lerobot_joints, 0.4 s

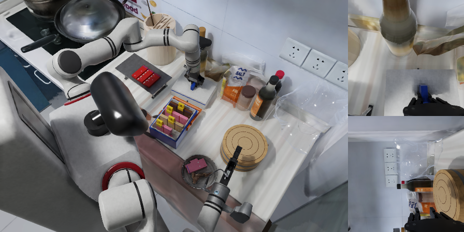R joints -13 80 -128 -99 -152 32 -80, 382 -187 161, 86 52 0, 0 0 -100, 28. L joints -70 -88 115 55 122 91 114, 468 207 66, 18 10 -98, 50 -87 0, 14. Camera 9 -397 978, 27 46 -84, 86 -50 0
{"right_j1.pos": -12.6, "right_j2.pos": 80.5, "right_j3.pos": -128.4, "right_j4.pos": -99.5, "right_j5.pos": -152.5, "right_j6.pos": 32.3, "right_j7.pos": -80.0, "right_grip.pos": 44, "left_j1.pos": -69.7, "left_j2.pos": -87.9, "left_j3.pos": 115.1, "left_j4.pos": 55.5, "left_j5.pos": 121.6, "left_j6.pos": 91.3, "left_j7.pos": 114.3, "left_grip.pos": 22}

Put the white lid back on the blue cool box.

{"right_j1.pos": -11.4, "right_j2.pos": 84.2, "right_j3.pos": -121.8, "right_j4.pos": -112.1, "right_j5.pos": -152.8, "right_j6.pos": 7.6, "right_j7.pos": -89.7, "right_grip.pos": 0, "left_j1.pos": -72.6, "left_j2.pos": -84.7, "left_j3.pos": 113.4, "left_j4.pos": 56.2, "left_j5.pos": 119.4, "left_j6.pos": 95.7, "left_j7.pos": 114.4, "left_grip.pos": 0}
